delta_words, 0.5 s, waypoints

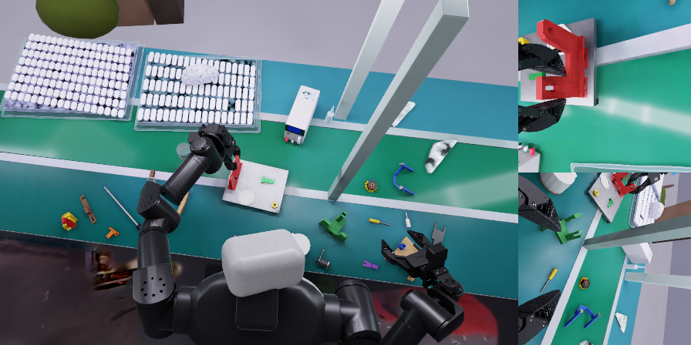R 458 1150 186, -26 60 76, 95 2 31, 92. L -97 1297 506, 25 97 -7, 24 0 97, 38. Camera 1389, 0 94 34, 100 0 0

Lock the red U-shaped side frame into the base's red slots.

L down 6 near 1 tipaway 0 close 38
